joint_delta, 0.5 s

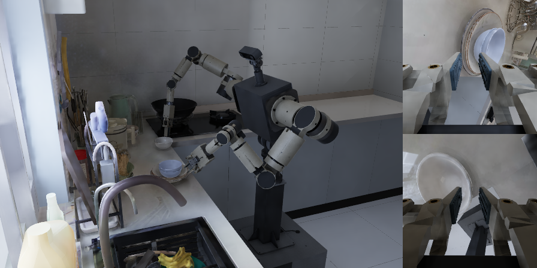R joints 49 46 97 87 -20 29 22, 495 -462 70, 20 24 -95, -61 -73 -31, 25. L joints -140 -95 122 -108 -37 95 -77, 572 134 108, 24 -67 -70, 31 -63 71, 24. Base. Camera 1087 1555 832, -36 -87 -34, -93 38 0

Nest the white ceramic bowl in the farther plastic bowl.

R474505510496505483497501 L500500500500500500500501
